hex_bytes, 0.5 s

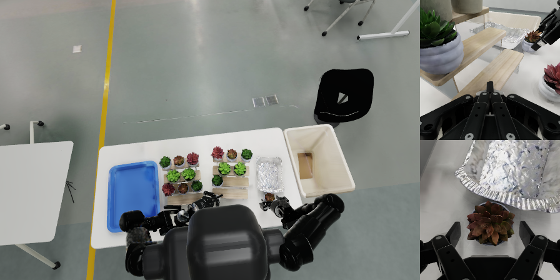R 315 1326 238, -12 86 49, 97 0 24, 83. L 41 1288 246, 78 41 47, 52 0 -85, 0. Camera 1356, -1 91 41, 100 1 0

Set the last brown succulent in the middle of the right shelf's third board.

803806800811805801606800800800800800800FFF
